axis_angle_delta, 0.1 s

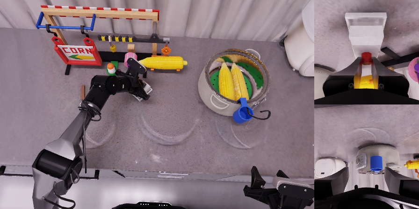R 199 -327 172, 81 -10 -58, 12 99 0, 68. L 540 59 65, 47 -42 -77, 67 74 0, 15. Camera 139 0 772, 40 -1 -91, 3 -100 2

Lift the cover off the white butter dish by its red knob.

right position: 0.0 0.0 0.0; rotation: 0.26 0.88 0.40 0.1; gripper: 6.8
left position: -0.1 0.3 2.7; rotation: -0.43 -0.88 0.21 0.8; gripper: 0.0
